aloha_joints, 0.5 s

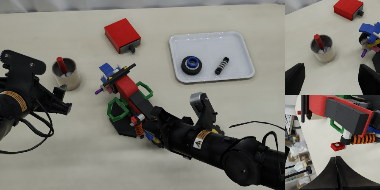R joints 55 71 -31 32 -1 55, 212 -26 184, 50 65 -57, -29 -49 -82, 0. L joints -19 65 -38 15 20 -9, 306 201 214, 73 -17 -67, -36 -92 -16, 71. Camera -6 20 737, 47 -5 -88, -4 -100 4
[-0.339, 1.141, -0.665, 0.270, 0.351, -0.160, 0.71, 0.967, 1.239, -0.538, 0.556, -0.023, 0.959, 0.00]

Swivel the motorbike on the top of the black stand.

[-0.323, 1.020, -0.818, 0.047, 0.766, -0.023, 0.72, 1.128, 1.245, -0.328, 0.857, -0.237, 0.847, 0.00]
